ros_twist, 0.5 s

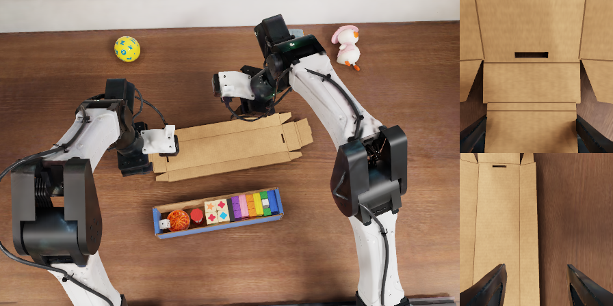R 452 5 116, 1 58 -81, 99 12 11, 50. L 368 221 25, 4 -10 -99, -99 -14 -2, 65. Camera 33 30 896, 37 -1 -93, -3 -100 0

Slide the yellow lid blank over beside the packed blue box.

right_twist: {linear: {x: 0.000, y: 0.000, z: 0.000}, angular: {x: 0.00, y: 0.00, z: 0.00}}
right_gripper: {position: 0.050}
left_twist: {linear: {x: 0.001, y: -0.001, z: -0.001}, angular: {x: 0.00, y: 0.00, z: 0.00}}
left_gripper: {position: 0.063}
